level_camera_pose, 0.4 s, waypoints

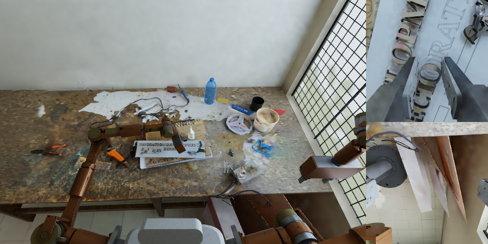R 492 720 281, -2 100 -1, 100 2 -1, 84. L -25 1006 612, 26 96 6, 31 -3 -95, 17. Camera 1053, -1 78 63, 100 2 0
R623680320498600499600502499084 L494752403526596506531497405017

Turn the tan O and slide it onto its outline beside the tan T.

L494752403527596504523497403016
